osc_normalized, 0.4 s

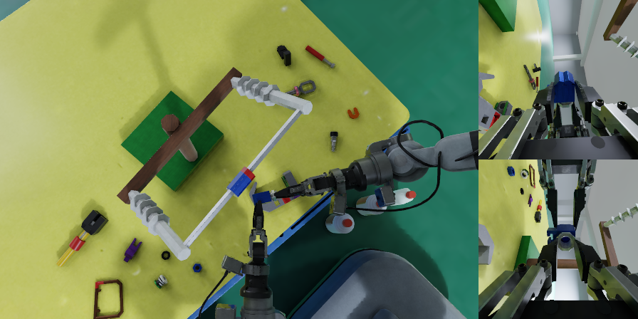R 461 -24 160, 49 87 -2, 2 1 100, 23. L 471 26 160, 71 -70 -1, 1 0 100, 26. Camera 463 91 957, 14 -13 -98, -67 -74 0

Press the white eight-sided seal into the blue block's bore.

[0.019, 0.026, 0.001, 0.000, 0.000, 0.000, 1.00, 0.000, 0.008, 0.000, 0.000, 0.000, 0.000, 1.00]
